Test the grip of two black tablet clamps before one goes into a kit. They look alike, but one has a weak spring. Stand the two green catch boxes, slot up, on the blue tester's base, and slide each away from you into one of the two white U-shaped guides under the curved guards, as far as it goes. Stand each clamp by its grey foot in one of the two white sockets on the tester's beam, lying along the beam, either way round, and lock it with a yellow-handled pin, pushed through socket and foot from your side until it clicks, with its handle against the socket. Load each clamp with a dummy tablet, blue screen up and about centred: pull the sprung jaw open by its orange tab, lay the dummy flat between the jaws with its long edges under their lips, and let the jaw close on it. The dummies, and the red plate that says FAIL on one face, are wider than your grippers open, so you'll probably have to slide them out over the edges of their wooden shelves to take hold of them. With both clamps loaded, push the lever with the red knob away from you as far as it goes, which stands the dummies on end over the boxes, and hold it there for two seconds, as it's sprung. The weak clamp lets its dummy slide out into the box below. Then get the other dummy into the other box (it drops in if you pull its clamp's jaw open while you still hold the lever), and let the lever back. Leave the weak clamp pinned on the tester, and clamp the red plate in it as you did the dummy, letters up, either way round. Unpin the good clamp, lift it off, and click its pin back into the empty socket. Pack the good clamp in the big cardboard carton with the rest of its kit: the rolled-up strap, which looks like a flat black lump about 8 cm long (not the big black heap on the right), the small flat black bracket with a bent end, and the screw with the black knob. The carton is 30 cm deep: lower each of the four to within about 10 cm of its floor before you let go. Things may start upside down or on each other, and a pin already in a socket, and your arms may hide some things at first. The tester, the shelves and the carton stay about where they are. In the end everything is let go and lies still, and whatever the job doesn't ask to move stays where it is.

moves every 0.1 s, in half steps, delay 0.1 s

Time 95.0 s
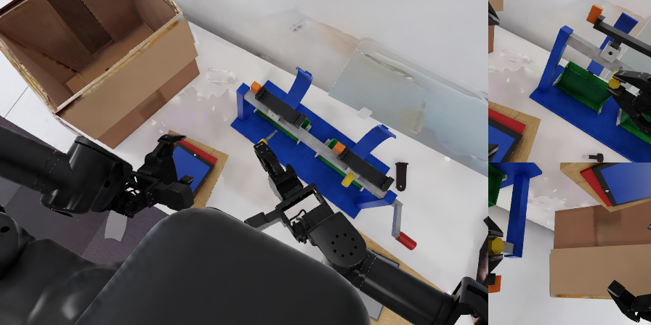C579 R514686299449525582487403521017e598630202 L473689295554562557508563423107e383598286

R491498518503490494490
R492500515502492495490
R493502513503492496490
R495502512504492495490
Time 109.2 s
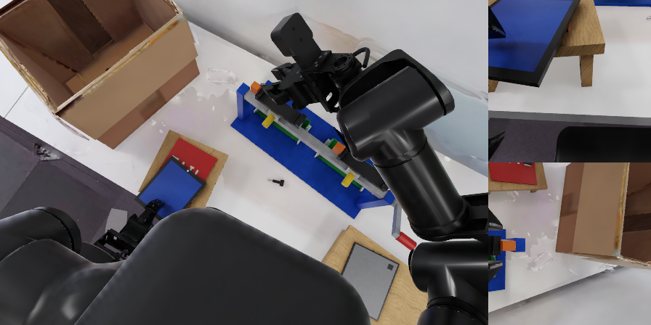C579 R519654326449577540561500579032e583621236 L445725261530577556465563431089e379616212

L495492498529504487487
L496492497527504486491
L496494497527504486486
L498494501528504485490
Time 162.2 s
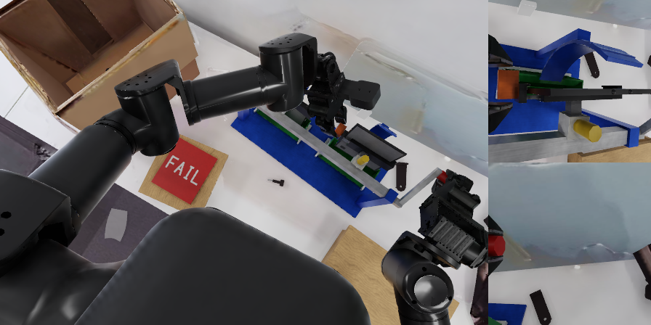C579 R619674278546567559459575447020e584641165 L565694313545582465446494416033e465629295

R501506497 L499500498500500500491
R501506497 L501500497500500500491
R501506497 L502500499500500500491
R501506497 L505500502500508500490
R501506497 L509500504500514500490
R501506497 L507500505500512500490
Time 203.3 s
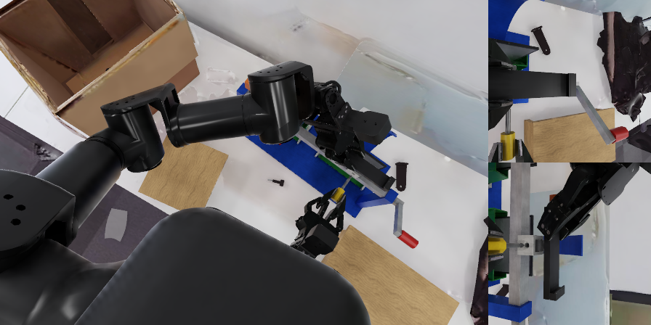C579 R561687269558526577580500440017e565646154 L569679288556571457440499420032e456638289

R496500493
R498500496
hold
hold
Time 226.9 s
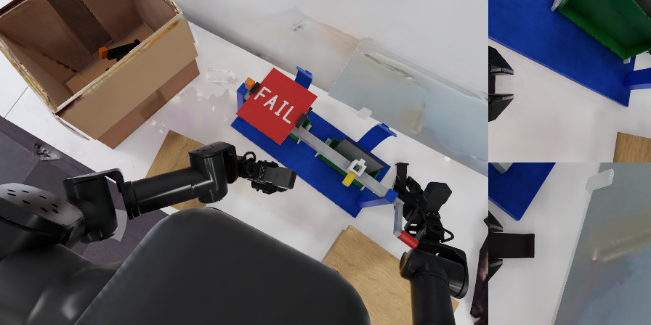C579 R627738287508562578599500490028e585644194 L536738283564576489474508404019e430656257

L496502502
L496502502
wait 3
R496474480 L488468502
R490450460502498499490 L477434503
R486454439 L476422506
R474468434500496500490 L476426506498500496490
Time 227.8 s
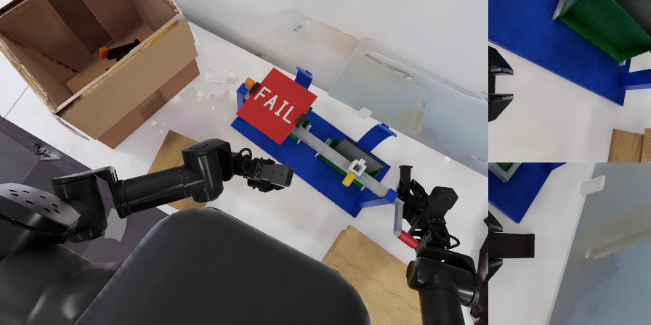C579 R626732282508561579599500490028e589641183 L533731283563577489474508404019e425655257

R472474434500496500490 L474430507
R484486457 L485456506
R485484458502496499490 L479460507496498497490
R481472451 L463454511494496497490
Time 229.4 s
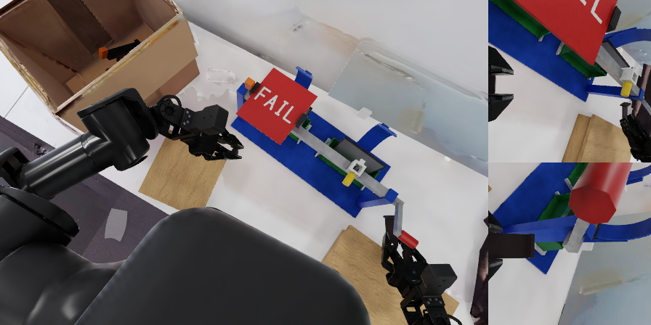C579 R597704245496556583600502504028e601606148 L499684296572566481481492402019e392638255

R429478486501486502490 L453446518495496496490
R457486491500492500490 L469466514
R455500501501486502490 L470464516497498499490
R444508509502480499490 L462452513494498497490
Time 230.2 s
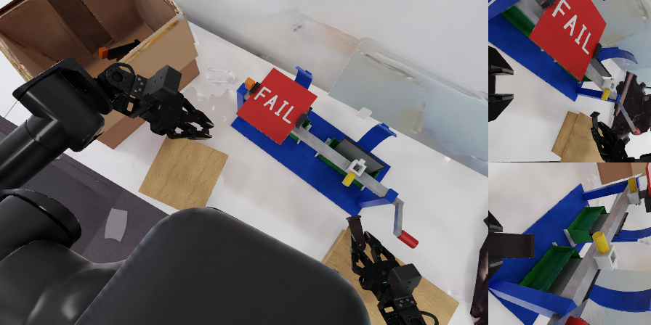C579 R576703245478555580597502525028e601607148 L485667302576562479484486402019e384632252

R450520524502478499490 L452450525495494498490
R474512519502488499490 L470468516496494497490
R468510517504486498490 L467476522496492500490
R455520517503478496490 L453472527491488500490
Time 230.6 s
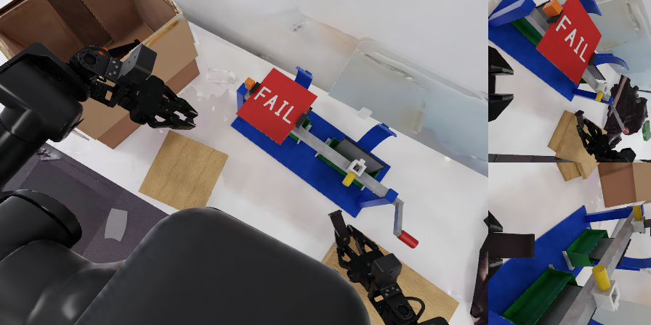C579 R567706249467555577592502538028e597615147 L477659305577560479487483402019e383630250

R447522524502478499490 L444468539492486502490
R469512519502488499490 L464480526496490500490
R467512520502486499490 L464490530495488503490
R454522520501478497490 L452494537491482505490
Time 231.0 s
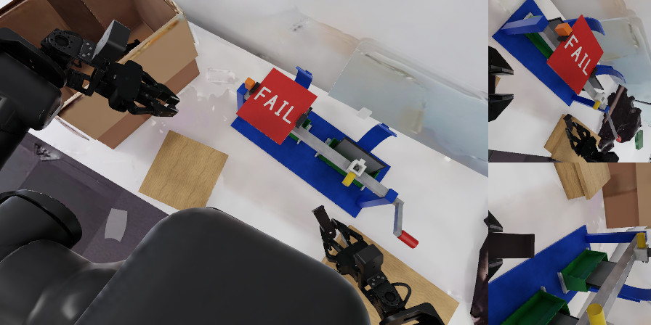C579 R558709252458555572586500550028e594622149 L468655311578560482495478403019e381628250

R443522525501476497490 L442492549490480507490
R466514518502486499490 L464492530495488503490
R466516520502488499490 L465494532496486505490
R451526523498482496490 L454496540492482506490
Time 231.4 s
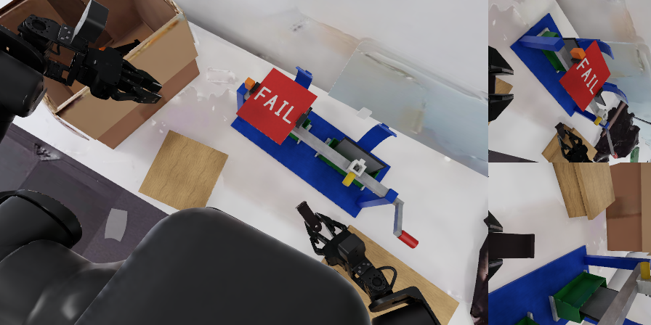C579 R550713256449555566579499562028e591629153 L459654318578562487507472404019e381627252

R438526533499478498490 L445494550490478507490
R463516524500486500490e478534523 L465496532493486504490
R465518523499488498490e476532524 L465496532495488503490
R455528526498484496490 L454496540492482506490
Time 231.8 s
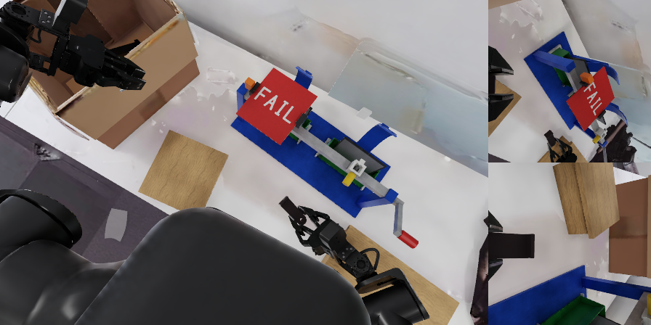C579 R540718260442556558570499571028e586636159 L450653326576564493519467408019e380625254

R443528533498482496490 L445496550490478507490
R464518521498490496490 L465496532496486505490
R464518521499488498490 L465496532494486506490
R454530524498484496490 L454496540492482506490
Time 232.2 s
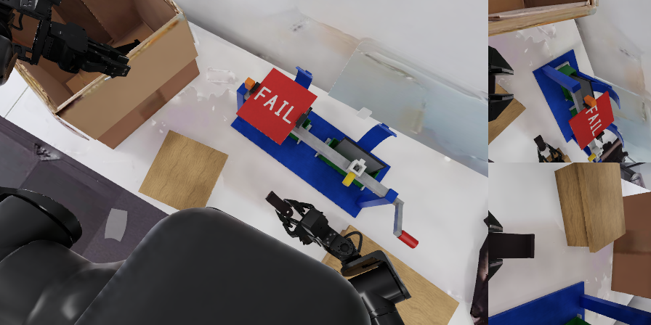C579 R531723265437559551563499578028e582642166 L441653334574567498531463413019e379622258

R441530534498482496490 L445494550490480507490
R462518522499488498490 L463496533493486504490
R472520519499492498490 L465500532494486506490
R471534518498490496490 L453506539490482507490
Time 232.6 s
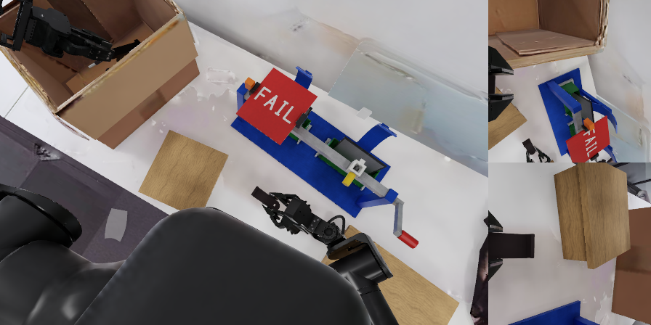C579 R522729269434561543554500584028e577648176 L431653342571571503544459420019e378618264

R459536522499488498490 L445504550490478507490
R477522512499492498490 L467502531494486506490
R491520505 L476524524495488507490
R501528502 L472548528492484511490
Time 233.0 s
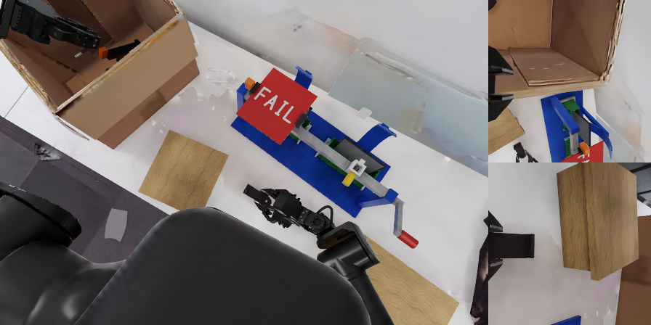C579 R517734272432562539550500587028e574651181 L424654349567574507554458427019e379615268

R498532501 L468556530490482512490
R498518501 L482560521493488513490
R498506501 L495568512495492512490
L501572506494494510490
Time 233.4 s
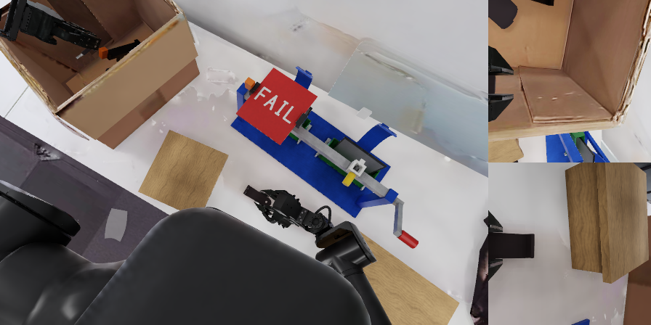C579 R517738272432562539550500587028e572651184 L418665355559580510565460435019e381616271

L504548503496496505490
L505546504497496506490
L502562508498494510490
L505576504496494509490
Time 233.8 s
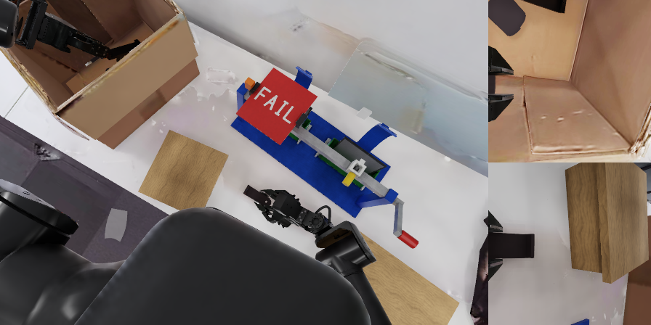C579 R517738272432562539550500587028e572652184 L418677356553584510570463439019e384619273

L505548502496496505490
L505546504497496506490
L502560508497494511490
L506576503494494510490
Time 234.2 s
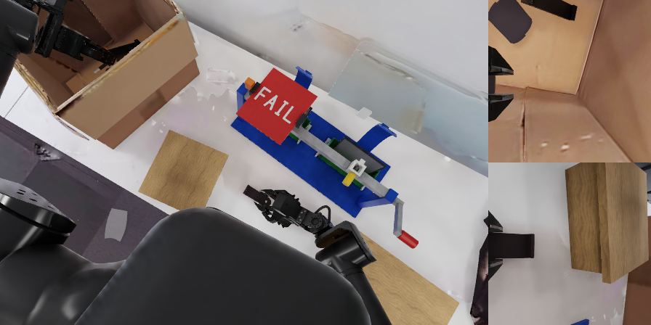C579 R517738272432562539550500587028e572652184 L418689357547588510575466443019e387623275

L506546503498498505490
L506546503498496505490
L502560508497494511490
L507576505494494510490e535518522
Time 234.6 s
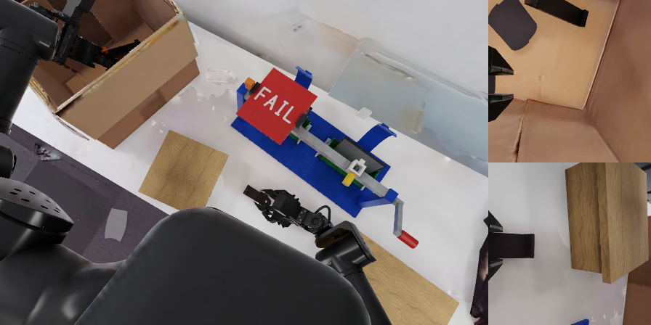C579 R517738272432562539549500587028e572652184 L417700358541591510579470447019e392627277

L507546505498496505490
L506540503497496504490
L506544506497496506490
L506546503497498506490
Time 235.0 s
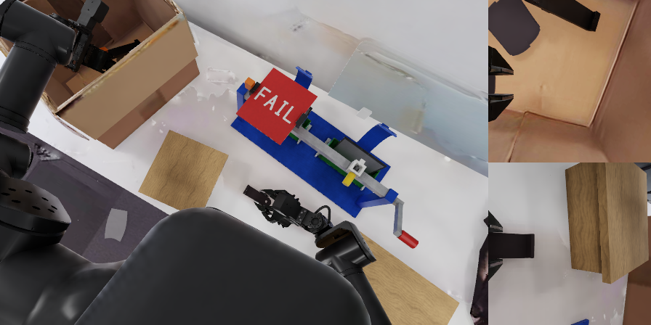C579 R517738272432562539549500587028e572652184 L417711359535593510583474451019e397630280

L507534505497498504490
L504528503497498504490
L505524502
L505520502499498503490
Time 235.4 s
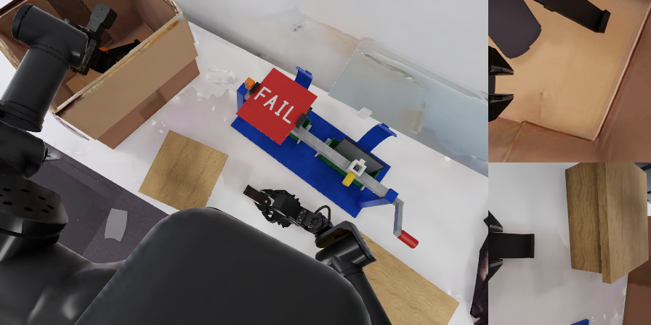C579 R517738272432562539549500587028e572652184 L417718360532594508585475453019e402631283

L505516502
L507512501
L504514503499500503490
L504514503
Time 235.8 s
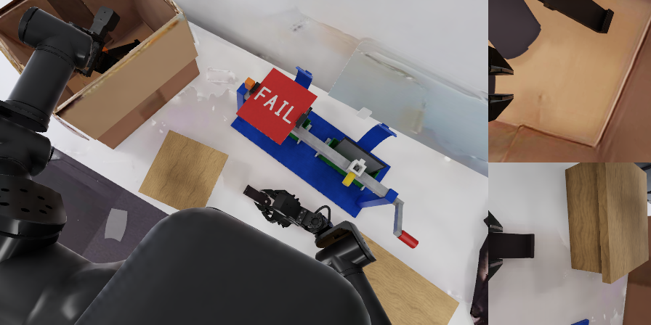C579 R517738272432562539549500587028e572652184 L417721360530595508586477454019e404632284

L507512501
L504508500
L504506500
L505502502
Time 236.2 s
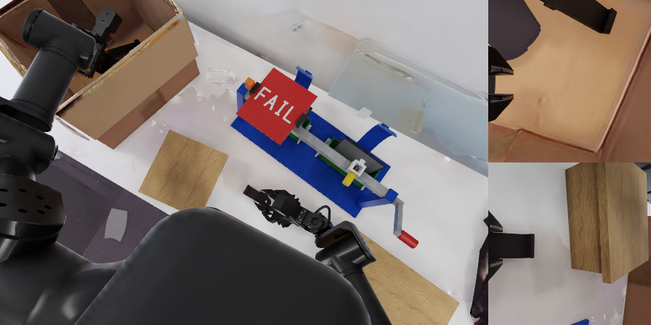C579 R517738272432562539549500587028e572652184 L417723361530595508586477454019e406632285

L507502501
L504500500
L504502500
L504502500
L504502500
L504500500
L504500500
L504502500
L504502500
L504500500
L504500500
R500500500500500500522 L504500500500500500521
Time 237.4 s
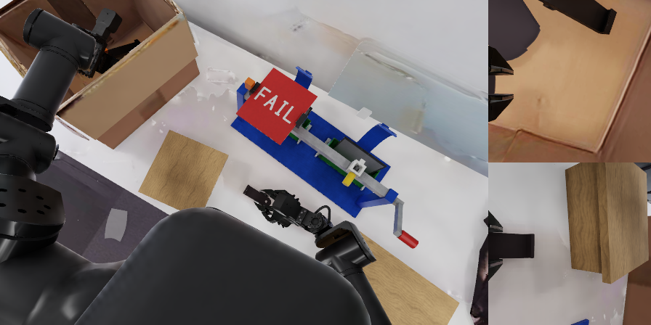C579 R517738272432562539549500587028e572652184 L417723361530595508586477454019e406632285

R500500500500500500521 L504500500500500500521
R500500500500500500518 L506502499500500500518
R500500500500500500505 L506502499500500500505
L505500497
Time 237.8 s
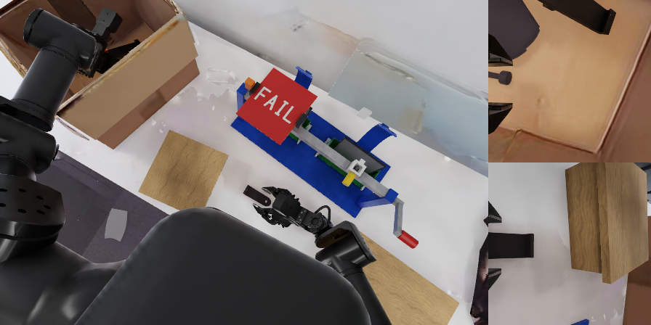C579 R517738272432562539549500587048e572652184 L417723361529595508586478454039e406632285

L504500498
hold
R516486492 L503472496502502495500
R533470480 L503442494504506491500
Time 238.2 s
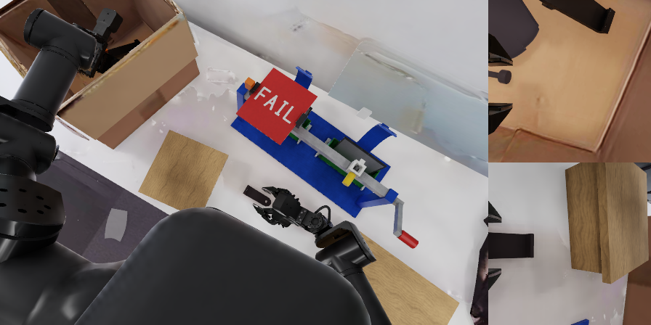C579 R517738272432562539549500587048e572651183 L418722361530595508586477454039e405632284

R543466475 L499426494504508491500
R529478482 L501452493502506492500
R538466473501512502500 L500436491503506489500
R555446459502524504500 L501404486505510484500
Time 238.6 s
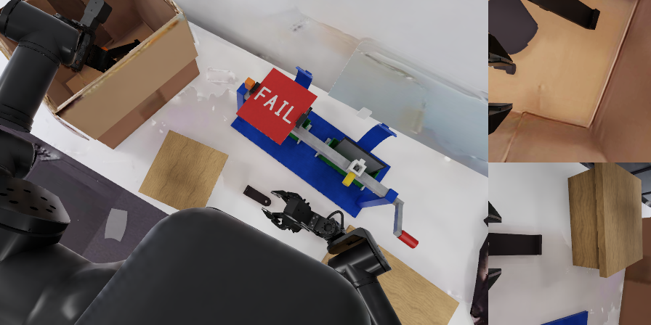C579 R524731268432562541551499586048e578647177 L419710359538592509582472450039e397629280

R559452453499526503500 L495400491507510487500
R540462461500524504500 L497422490506508490500
R533466464502522504500 L501432488503506489500
R524480473501514502500 L498452492502504495500
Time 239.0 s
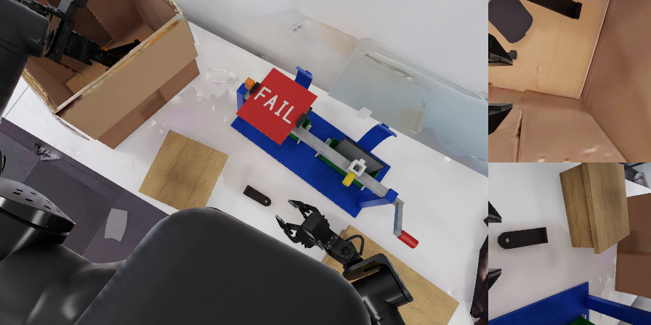C579 R534722261440559553566499576048e584640163 L419692357547588510575466444039e388623276

R524478476501514502500 L499450494503504494500
R532468474502520504500 L503438489503506489500
R538466464501522502500e508460446 L498428492506508490500
R523478474501514502500e500474462 L499452494503506494500
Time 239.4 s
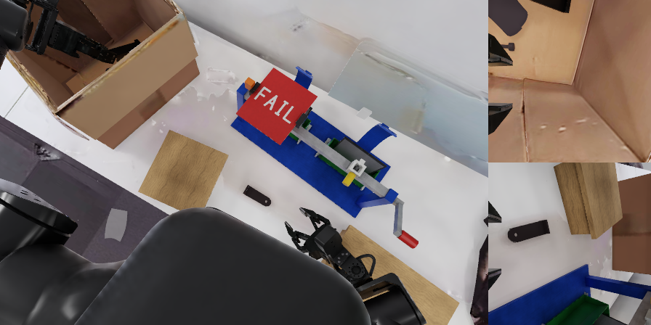C579 R540716257446558562575499566048e587634155 L419679356553584510570462440039e384619274

R506492486499506503500 L499452494503504494500
R503498496 L502438492502506490500
L499426494503506489500
L497452495503504494500
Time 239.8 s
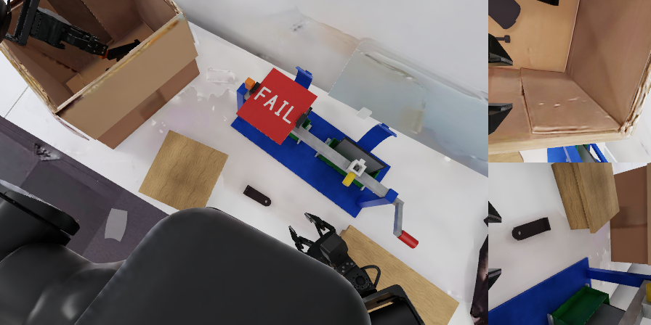C579 R542715254449557564578500563048e587631151 L419667355559580509565459436039e381615272

L507456487503506494500
L517444477504512491500
L519432476507512492500
L532460467507514496500
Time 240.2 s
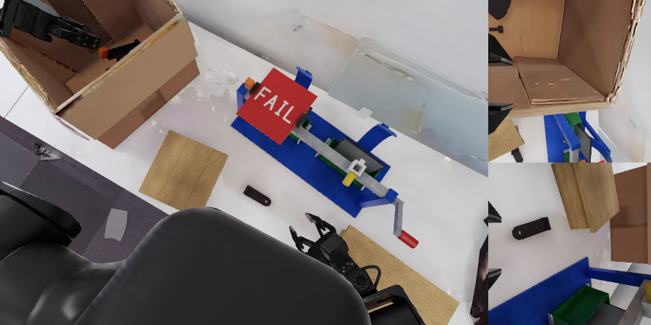C579 R542714254449557564578500563048e587631151 L421656352564576508559457431039e379613270

L547486457506518499500
L554500449504520503500
L537498467504514503500
L537500467504512503500
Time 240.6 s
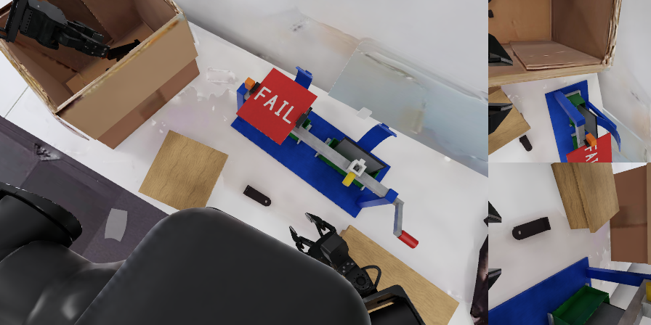C579 R542714254449557564578500563048e587631151 L430652344565576503550460423039e377614267

L548502459504516503500
L558502451505520502500
L538504464503512501500
L539504463503512501500e494496494
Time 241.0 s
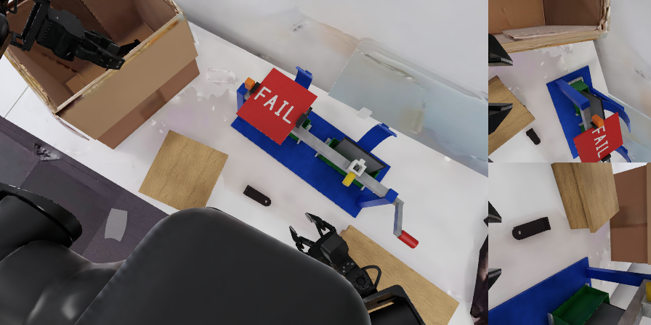C579 R542714254449557564578500563048e587631151 L439652337564577499542464416039e377615265

L549502456504516503500e495494496
L553500451506520503500
L539502466504514503500
L539502463503514501500
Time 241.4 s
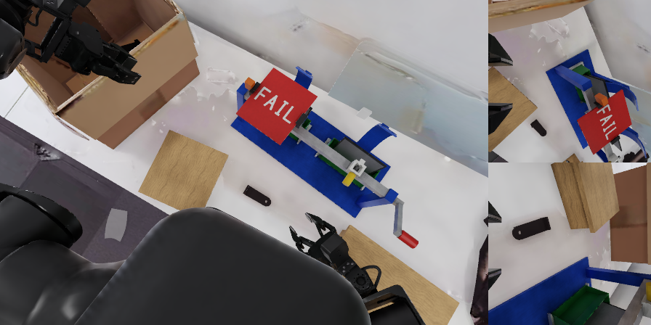C579 R542714254449557564578500563048e587631151 L448652329562578495533467411039e377615264

L550502458504516503500
L559500449505520502500
L540500465503514501500
L539504466504514503500e499490512
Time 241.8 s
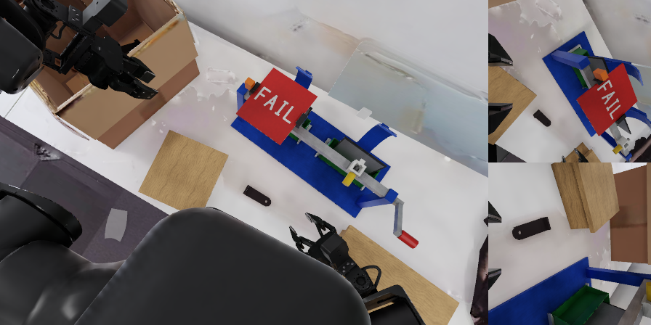C579 R542714254449557564578500563048e587631151 L458652321560579490523470407039e378616266

L549508460506516503500e502488517
L556508452505520502500
L537504467503514501500
L535516468504514503500
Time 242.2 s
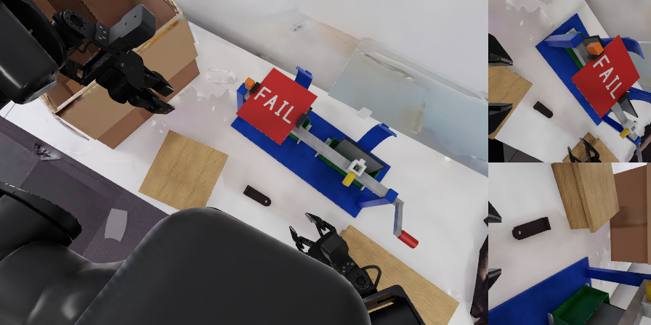C579 R542714254449557564578500563048e587631151 L467654313558580486514474405039e379615269

L544528463506516503500
L552534452505520502500
L535522468504514500500e503490514
L529530473503512501500e502490512
